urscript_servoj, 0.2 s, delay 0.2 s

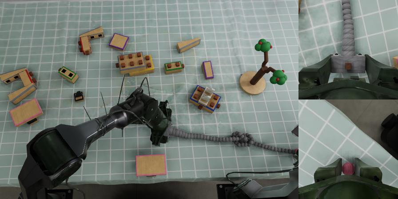R joints -58 94 -44 0 44 -97, 134 -517 21, 2 -4 -100, -61 79 -4, 24. L joints -52 115 -79 -22 47 -114, 228 -76 28, -7 -34 -94, -97 22 -1, 63. Camera 3 -12 856, 38 -1 -93, -3 -100 0
servoj([-1.0168, 1.6401, -0.7743, 0.0022, 0.7645, -1.6875]) # right
rq_move(194) # right
servoj([-0.9027, 2.0078, -1.3799, -0.3896, 0.8195, -1.9941]) # left
rq_move(93) # left

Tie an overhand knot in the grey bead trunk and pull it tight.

servoj([-1.0067, 1.6393, -0.7518, 0.0120, 0.7882, -1.6836]) # right
rq_move(164) # right
servoj([-0.8992, 2.0254, -1.3748, -0.4179, 0.8071, -1.9768]) # left
rq_move(57) # left
